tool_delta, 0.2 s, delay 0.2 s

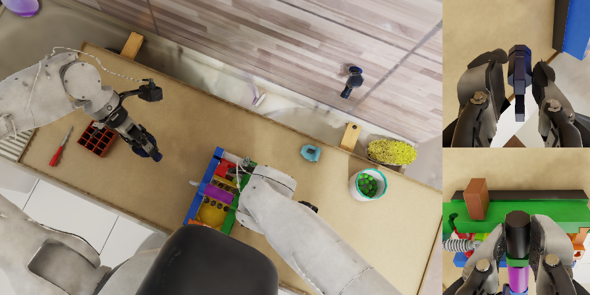R 69 926 56, -1 100 0, -40 0 -92, 21. L -175 966 202, 53 71 -46, 58 -70 -41, 21. Camera 1060, 0 98 21, 100 0 0

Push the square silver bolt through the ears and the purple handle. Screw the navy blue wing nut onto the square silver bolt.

R500500500500500500495 L485540516469504485479
